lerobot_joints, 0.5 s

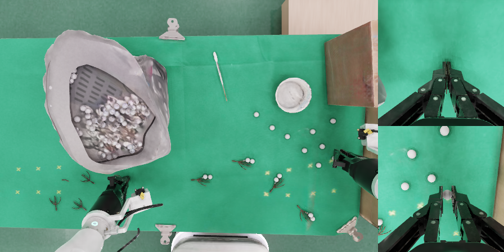R joints -83 67 91 46 -103 -70 118, 476 -242 63, 9 -1 -100, -4 -100 0, 12. L joints 86 -39 -66 -79 107 39 -50, 370 369 13, 18 0 -98, -97 -18 -17, 1. Camera 625 126 889, -10 6 -99, 2 -100 -6
{"right_j1.pos": -83.0, "right_j2.pos": 67.3, "right_j3.pos": 91.3, "right_j4.pos": 46.3, "right_j5.pos": -102.5, "right_j6.pos": -69.8, "right_j7.pos": 118.2, "right_grip.pos": 13, "left_j1.pos": 86.2, "left_j2.pos": -39.0, "left_j3.pos": -66.1, "left_j4.pos": -79.5, "left_j5.pos": 106.7, "left_j6.pos": 38.7, "left_j7.pos": -50.3, "left_grip.pos": 1}

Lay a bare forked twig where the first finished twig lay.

{"right_j1.pos": -83.0, "right_j2.pos": 67.3, "right_j3.pos": 91.3, "right_j4.pos": 46.3, "right_j5.pos": -102.5, "right_j6.pos": -69.8, "right_j7.pos": 118.2, "right_grip.pos": 0, "left_j1.pos": 80.0, "left_j2.pos": -37.1, "left_j3.pos": -67.0, "left_j4.pos": -79.4, "left_j5.pos": 96.2, "left_j6.pos": 45.2, "left_j7.pos": -40.6, "left_grip.pos": 0}
